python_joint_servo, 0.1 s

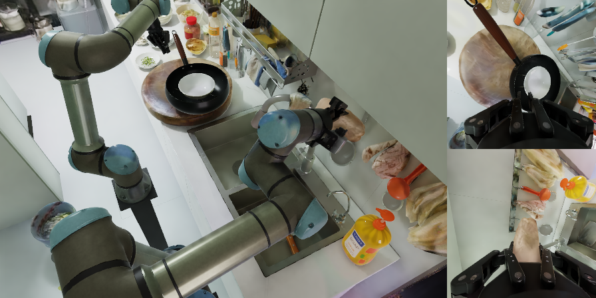R joints 95 -109 108 -148 -82 -94, 534 -150 726, 85 12 -51, -50 -6 -86, 54. L joints 141 -73 76 -87 -114 197, 398 736 486, 21 -37 -91, 46 -78 42, 20. Camera -28 -479 1334, 32 53 -79, 85 -52 0
right.servo_j([1.655, -1.910, 1.878, -2.588, -1.432, -1.636])
right.gripper.move(0.054)
left.servo_j([2.457, -1.274, 1.335, -1.516, -1.985, 3.435])
left.gripper.move(0.020)

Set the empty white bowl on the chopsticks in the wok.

right.servo_j([1.884, -1.825, 1.809, -2.553, -1.413, -1.652])
right.gripper.move(0.020)
left.gripper.move(0.019)
